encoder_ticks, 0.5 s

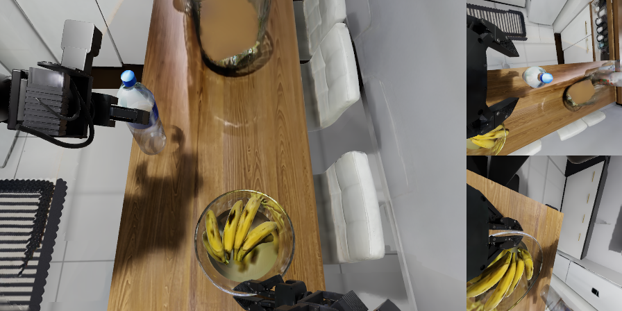R joints 26 -52 14 -152 7 31 49, 217 -39 73, 14 74 -65, 98 0 21, 11. L joints -98 45 -73 -76 148 69 69, 581 221 282, 44 -9 -89, -17 -98 1, 103. Camera 233 11 859, 40 -5 -92, -3 -100 4
2339,1453,2209,314,2124,2398,2603,11,935,2563,1222,1183,3730,2834,2834,103

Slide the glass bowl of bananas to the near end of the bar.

2341,1451,2211,311,2124,2398,2602,42,935,2563,1222,1183,3730,2834,2834,103
